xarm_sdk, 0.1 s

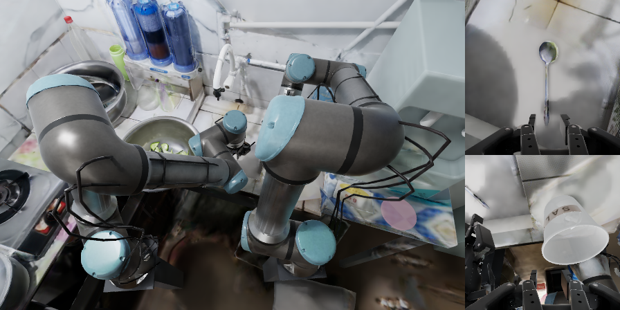R 340 -230 170, -67 26 -69, -44 -89 9, 38. L 399 -81 25, 17 1 -99, 2 -100 0, 37. Camera -131 -43 930, 51 -4 -86, -6 -100 1
right.set_servo_cartesian([340.4, -229.6, 169.7, 172.3, 45.8, -31.6])
right.set_gripper_position(365)
left.set_servo_cartesian([398.9, -81.2, 25.2, -179.8, -9.7, 1.3])
left.set_gripper_position(362)

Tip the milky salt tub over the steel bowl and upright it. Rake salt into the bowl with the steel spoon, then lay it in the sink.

right.set_servo_cartesian([358.6, -236.8, 211.1, 172.3, 45.7, -31.5])
right.set_gripper_position(373)
left.set_servo_cartesian([393.3, -81.1, 71.4, -179.9, -9.9, 1.3])
left.set_gripper_position(366)
